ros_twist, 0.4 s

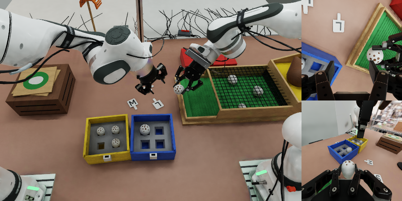R 385 -163 170, -49 67 -56, 77 63 9, 49. L 346 -56 242, 22 -36 -90, 47 -77 43, 63. Camera -195 7 869, 60 -4 -80, -7 -100 0

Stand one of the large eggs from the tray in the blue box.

right_twist: {linear: {x: 0.003, y: 0.020, z: 0.014}, angular: {x: 0.08, y: 0.16, z: -0.15}}
right_gripper: {position: 0.048}
left_twist: {linear: {x: 0.021, y: -0.044, z: 0.012}, angular: {x: -0.07, y: -0.06, z: -0.06}}
left_gripper: {position: 0.063}
